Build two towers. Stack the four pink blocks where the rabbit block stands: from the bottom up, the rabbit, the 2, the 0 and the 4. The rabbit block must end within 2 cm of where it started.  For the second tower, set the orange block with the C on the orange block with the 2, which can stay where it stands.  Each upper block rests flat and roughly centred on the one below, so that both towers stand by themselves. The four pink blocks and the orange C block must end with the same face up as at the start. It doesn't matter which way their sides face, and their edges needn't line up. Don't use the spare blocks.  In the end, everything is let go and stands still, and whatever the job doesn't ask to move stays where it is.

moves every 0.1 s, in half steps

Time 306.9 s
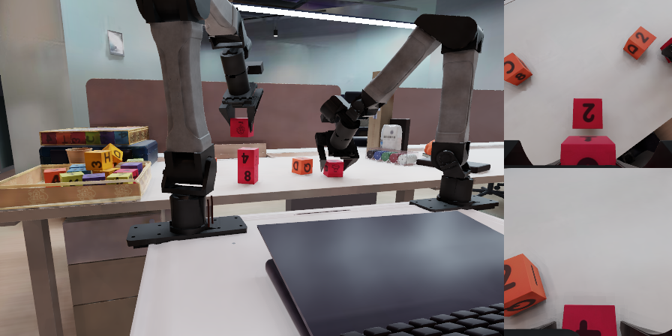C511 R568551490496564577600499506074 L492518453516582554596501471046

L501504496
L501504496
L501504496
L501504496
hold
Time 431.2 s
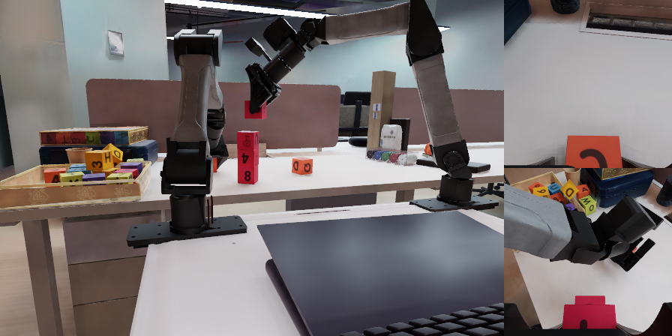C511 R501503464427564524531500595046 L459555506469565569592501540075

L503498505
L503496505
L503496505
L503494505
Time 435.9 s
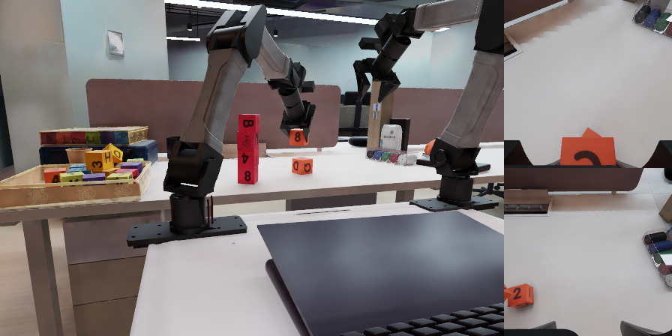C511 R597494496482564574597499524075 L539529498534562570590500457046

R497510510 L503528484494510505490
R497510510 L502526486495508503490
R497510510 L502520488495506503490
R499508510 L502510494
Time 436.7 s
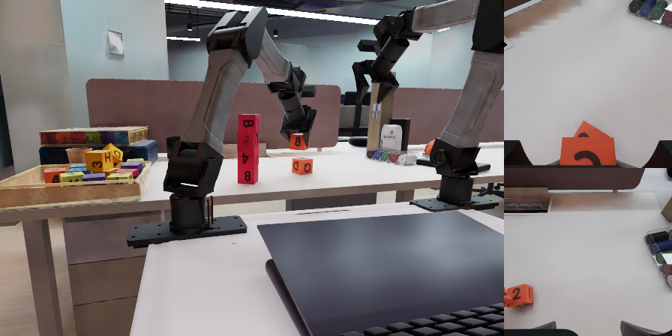C511 R596495497482565574597499524075 L540533496536565567588501452046

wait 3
L516478524510500495490
L531456549520500489490
L533470556520500489490
L531482555520500489490
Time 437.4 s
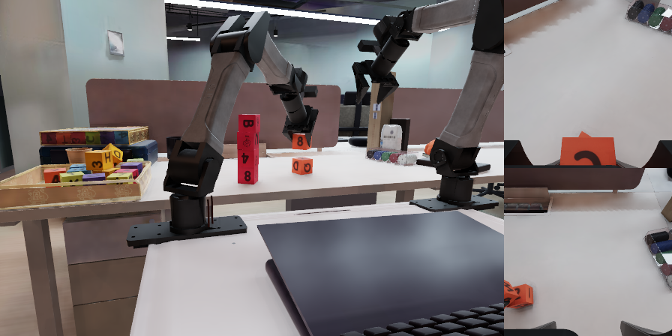C511 R596496497482565574597499524074 L542532499537562569588501452046

L519512535510498495490
L509536519500498500490
L504538514498498501490
L503530511498498501490
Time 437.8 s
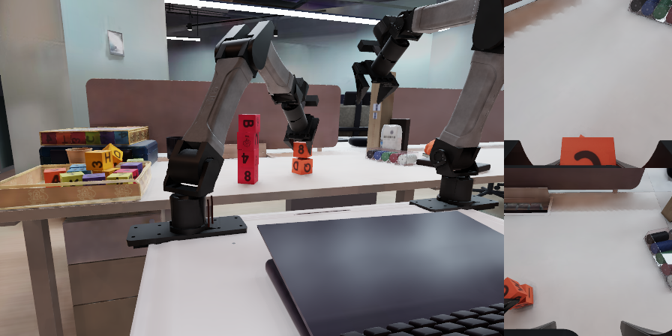C511 R596496497482565574597499524074 L544540501537564568588501452046

L503518511500498500490
L505512512500498500490
L505502512502498499529
L503494511502498499529
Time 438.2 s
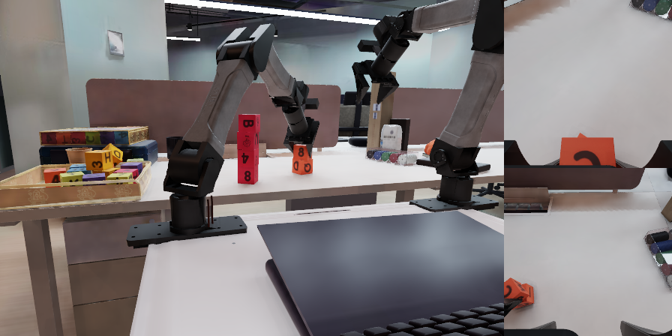C511 R596496497482565574597499524074 L544542501537564567588501452049

L490464491505498497525
L480430471507498496500
L462408440505498497500
L451378420502498499500
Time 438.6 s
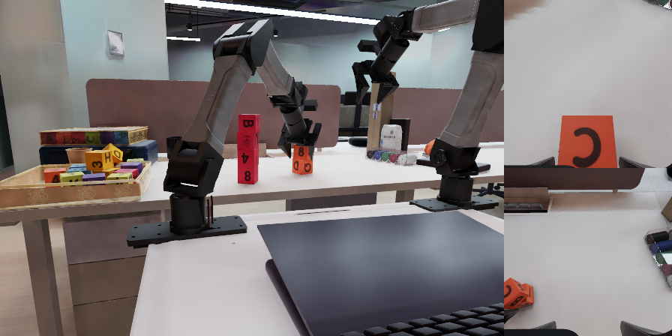C511 R596496497482565574597499524074 L541543497535567565588501452075

L456362430505498497500
L463370443507498496500
L469404451
L467440450
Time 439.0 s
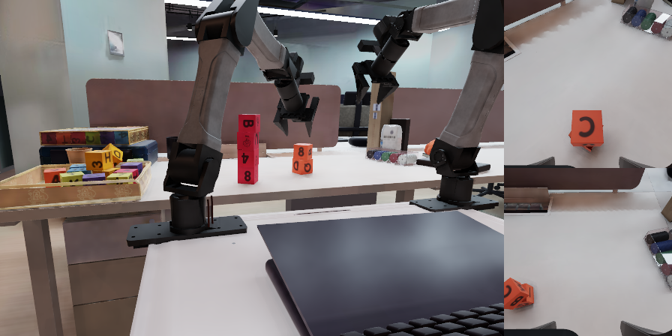C511 R596496497482565574597499524074 L537522489538562569588501452075

L480492471495498503500
L490528491493498504500
L493526496
L494516498
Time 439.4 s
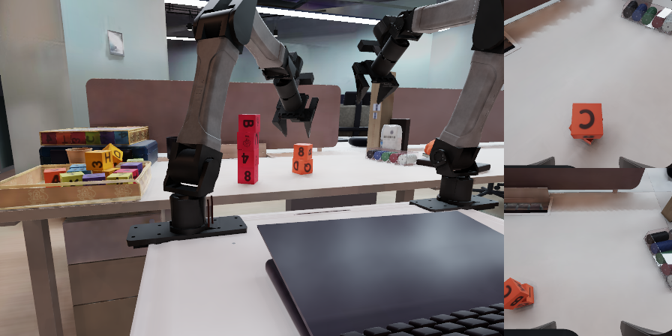C511 R596496497482565574597499524074 L536524487537564568588501452075

L494510498
L494506498
L494506498
L494506498
L494506498
L494506498
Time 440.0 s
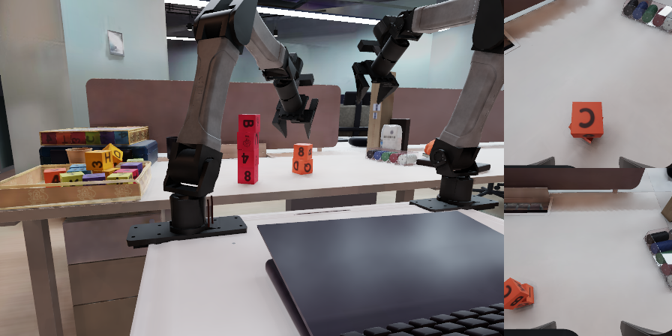C511 R596496497482565574597499524074 L536525487536565567588501452075

L496504501
hold
hold
hold
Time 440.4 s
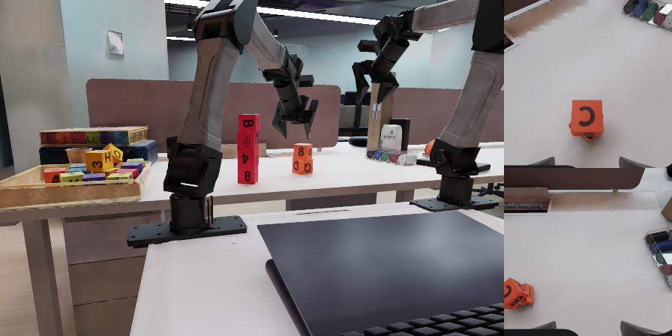C511 R596496497482565574597499524074 L536525487536565567588501452075

hold
hold
hold
hold
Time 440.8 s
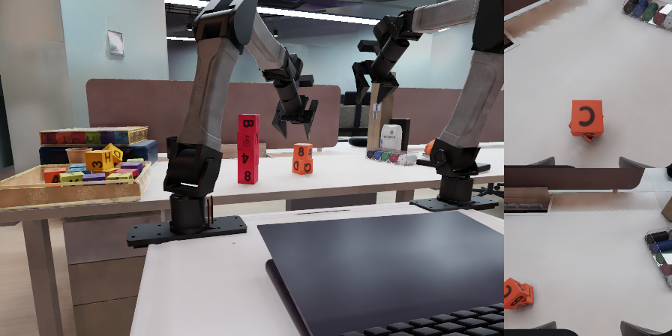C511 R596496497482565574597499524074 L536525487536565567588501452075

hold
hold
hold
hold
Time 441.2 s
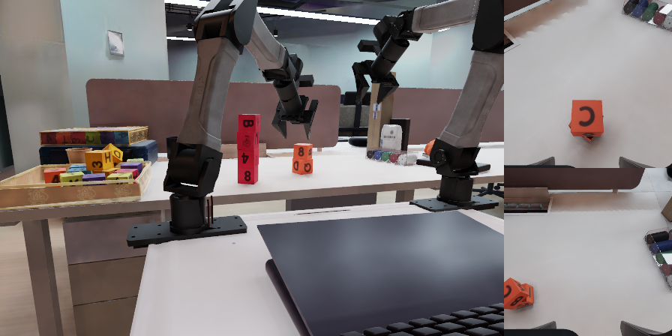C511 R596496497482565574597499524074 L536525487536565567588501452075

hold
hold
hold
hold
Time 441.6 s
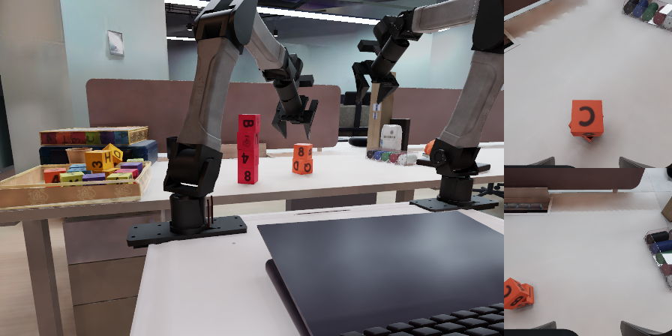C511 R596496497482565574597499524074 L536525487536565567588501452075

done
